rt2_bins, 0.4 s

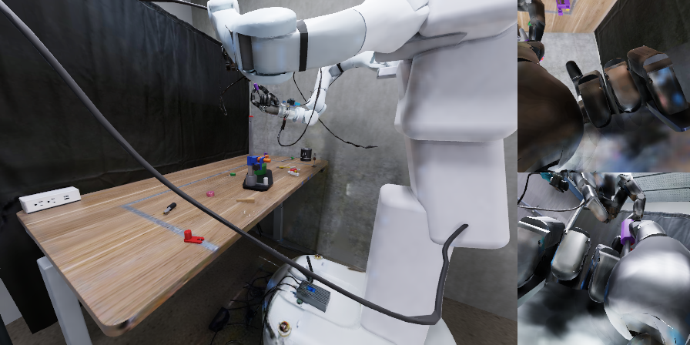R 527 -3 448, 37 34 86, -38 -79 47, 13, tips -19 -150 241, -19 -173 242, -5 -143 145, 21 -138 143, 37 -147 131. L 546 44 482, 3 -53 -85, 84 -45 31, 31, tips -43 146 231, -43 187 229, -20 155 132, 0 156 130, 15 166 116. Camera 20 779 294, 52 -82 -26, -84 -54 0

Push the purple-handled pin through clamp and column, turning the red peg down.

0 136 136 122 118 102 125 255 128 128 128 128 128 128 128 128 128 128 128 128 128 128 128 128 128 128 128 128 128 165 128 128 128 128 128 128 128 128 128 128 128 128 128 128 128
